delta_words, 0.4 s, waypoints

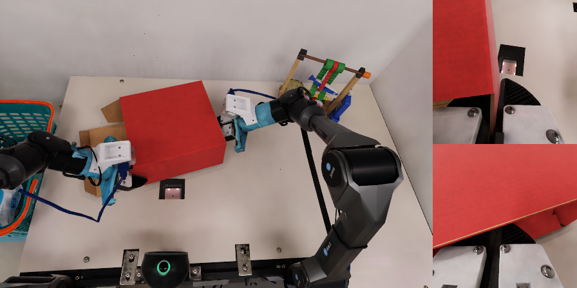R 49 632 379, -78 63 1, 2 0 100, 0. L -127 646 242, 66 75 10, 16 -2 -99, 4. Camera 711, 9 88 47, 99 -10 0

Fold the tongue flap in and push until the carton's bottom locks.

R right 27 up 4 away 14 cw 4 tipright 1 L left 5 down 3 away 2 ccw 1 tipleft 1 close 4
